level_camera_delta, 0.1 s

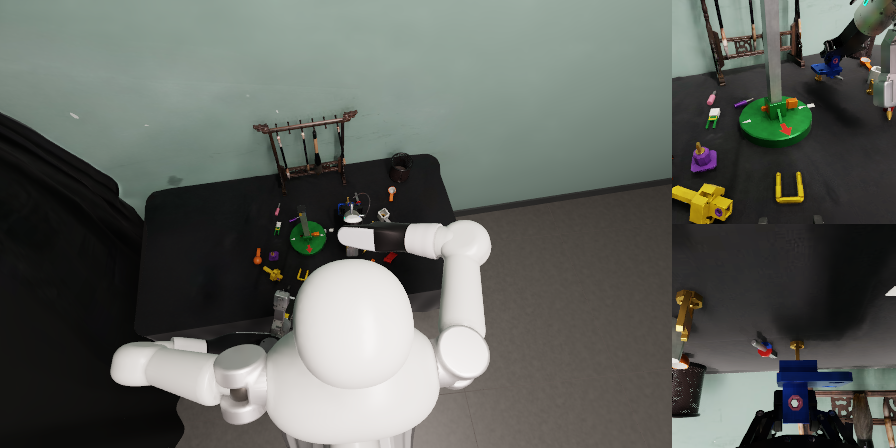R 32 1186 643, -1 70 71, -100 0 -2, 22. L -167 1219 323, 20 46 86, 97 1 -23, 44. Camera 1267, -2 90 43, 100 2 0

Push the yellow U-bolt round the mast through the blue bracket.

R500499500500500500478 L502501500500500500501
